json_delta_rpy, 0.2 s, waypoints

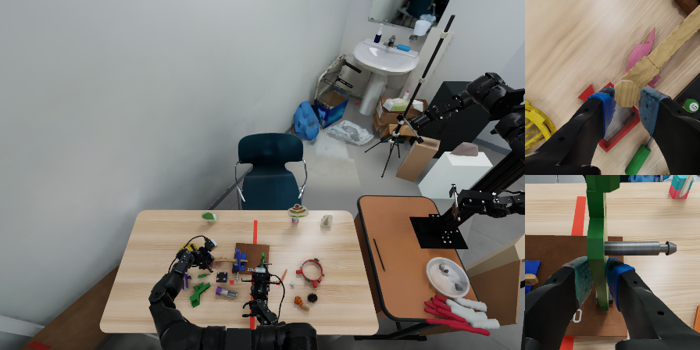R 343 -59 99, 96 -8 -25, -8 -100 2, 8. L 389 185 63, 33 -36 -87, -75 -66 0, 18. Camera -68 -62 1273, 62 0 -78, -1 -100 -1

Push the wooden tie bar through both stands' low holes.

{"right": {"position": {"x": 0.1, "y": 0.0, "z": 0.0}, "rotation": {"roll": 0.0, "pitch": -0.1, "yaw": 0.0}, "grip": 0.00}, "left": {"position": {"x": 0.4, "y": -3.3, "z": -0.1}, "rotation": {"roll": -0.1, "pitch": -0.1, "yaw": -0.4}, "grip": 0.00}}
